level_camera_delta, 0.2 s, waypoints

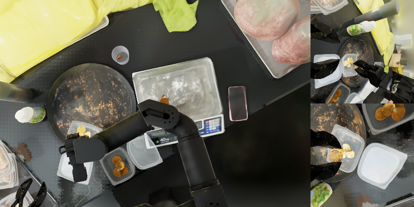R -324 1285 -89, -18 98 7, -97 -16 -17, 35. L -457 1180 -248, 22 57 79, 96 0 -27, 43. Camera 1396, 0 100 5, 100 0 0

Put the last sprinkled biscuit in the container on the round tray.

R489536499500500501493 L500500500500500500501
